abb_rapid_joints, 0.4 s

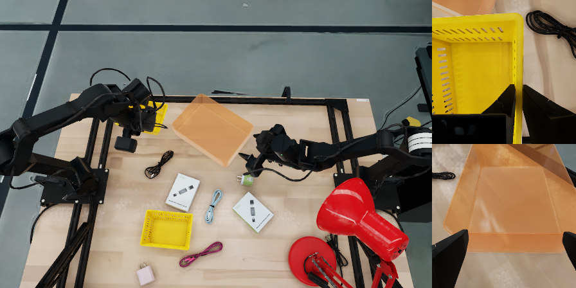R joints -10 85 33 17 21 14, 130 -92 108, 49 69 -53, 81 -58 0, 79. L joints 41 71 58 -62 -2 52, 162 270 151, 18 -17 -97, -96 18 -21, 6. Camera -306 21 1031, 43 0 -90, 2 -100 1
T_ROB_R: MoveAbsJ [-9.8,85.0,32.9,17.3,21.3,13.6], vmax, fine, tool0;
T_ROB_R: g_MoveTo 78.8;
T_ROB_L: MoveAbsJ [40.5,71.1,58.2,-62.4,-1.5,51.5], vmax, fine, tool0;
T_ROB_L: g_MoveTo 5.6;

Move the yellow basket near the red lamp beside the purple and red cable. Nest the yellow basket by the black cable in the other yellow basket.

T_ROB_R: MoveAbsJ [-10.2,84.2,32.1,17.6,21.5,13.4], vmax, fine, tool0;
T_ROB_R: g_MoveTo 79.6;
T_ROB_L: MoveAbsJ [40.2,71.4,58.4,-62.3,-1.5,51.1], vmax, fine, tool0;
T_ROB_L: g_MoveTo 0.0;
